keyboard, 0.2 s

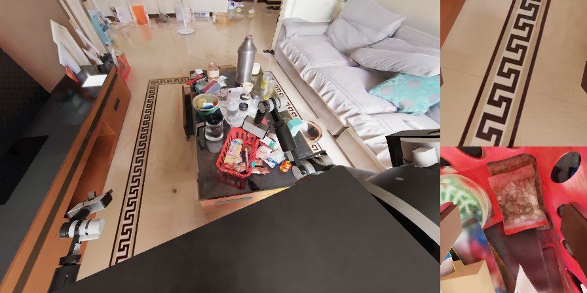R 203 746 588, 0 99 15, 83 8 -56, 52. L -643 836 260, -29 69 66, 92 -1 40, 74. Base. Head -23 54. Camera 867, 1 82 57, 100 -1 0

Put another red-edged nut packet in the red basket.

R> d14 r26 s16 i4 e14 j4 x1
